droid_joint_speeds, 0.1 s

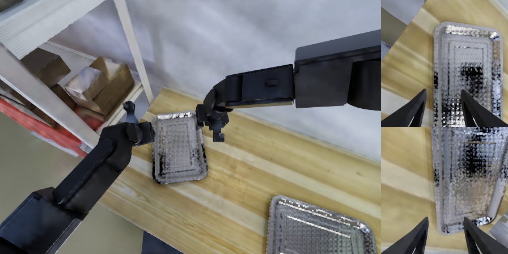R joints -69 16 110 -79 49 40 -29, 528 -24 107, -4 27 -96, -10 96 27, 48. L joints 7 -26 -33 102 42 40 -57, 500 182 107, 45 -19 -87, 9 -96 25, 47. Torso joints 20. Base. Camera 221 24 647, 50 1 -87, -1 -100 -1

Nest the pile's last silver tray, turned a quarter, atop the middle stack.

[0.00, -0.27, 0.06, 0.65, 0.13, -0.39, -0.30, 0.52, -0.06, 0.01, 0.00, -0.06, 0.00, -0.10, 0.19, 0.52, 0.000, 0.000, 0.000, 0.00]
